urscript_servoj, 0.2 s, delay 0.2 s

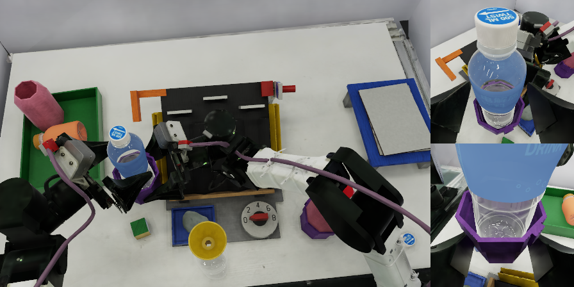R joints 44 128 80 48 -63 1, 291 175 156, -27 96 0, 96 27 -1, 75. L joints 2 54 33 17 52 -1, 293 184 259, 65 -76 -5, -76 -65 6, 86. Camera 5 46 888, 43 -3 -90, -10 -99 -2
servoj([0.7618, 2.2347, 1.3921, 0.8336, -1.0973, 0.0101]) # right
rq_move(34) # right
servoj([0.0402, 0.9375, 0.5800, 0.2892, 0.9106, -0.0224]) # left
rq_move(2) # left

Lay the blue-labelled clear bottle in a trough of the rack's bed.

rq_move(152) # right
servoj([0.0317, 0.9399, 0.5768, 0.3286, 0.8887, -0.0122]) # left
rq_move(0) # left
